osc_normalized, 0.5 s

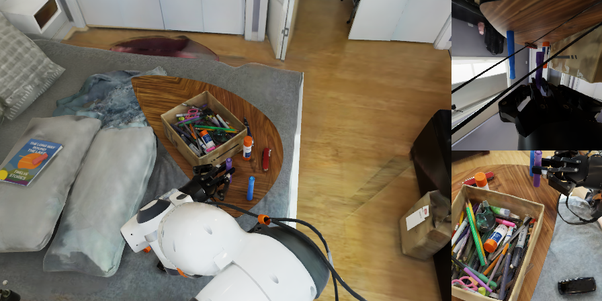R 526 16 121, 57 -82 -8, 82 57 0, 18. Camera -9 102 949, 59 -9 -80, -14 -99 0

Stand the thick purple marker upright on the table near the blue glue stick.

[-0.002, 0.001, -0.080, 0.000, 0.000, 0.000, 0.99]
